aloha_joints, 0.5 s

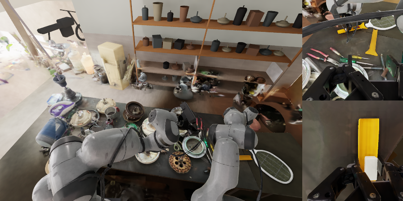R joints -10 53 -31 -86 36 129 90, 582 -710 15, 3 3 -100, 60 -80 0, 33. L joints -70 -2 13 -122 -70 165 -100, 387 -264 397, 22 -79 -57, -96 -27 0, 61. Camera -101 -4 1111, 71 2 -71, 3 -100 0
[-1.223, -0.030, 0.220, -2.137, -1.217, 2.888, -1.738, 0.70, -0.182, 0.931, -0.549, -1.494, 0.630, 2.258, 1.565, 0.38]

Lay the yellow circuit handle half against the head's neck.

[-1.223, -0.030, 0.220, -2.137, -1.217, 2.888, -1.738, 0.70, -0.185, 0.927, -0.549, -1.501, 0.633, 2.260, 1.556, 0.71]
